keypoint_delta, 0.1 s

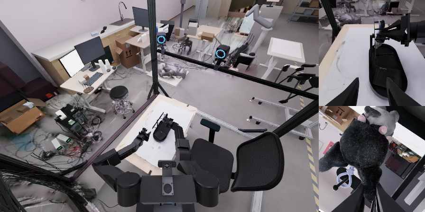R 27 1119 785, -65 27 71, -48 58 -66, 14. L -128 1066 608, 46 34 82, 87 0 -49, 40. Camera 1276, -2 75 66, 100 2 0

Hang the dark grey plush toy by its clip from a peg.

R498498504508487513487513482 L500500500496500502504500498
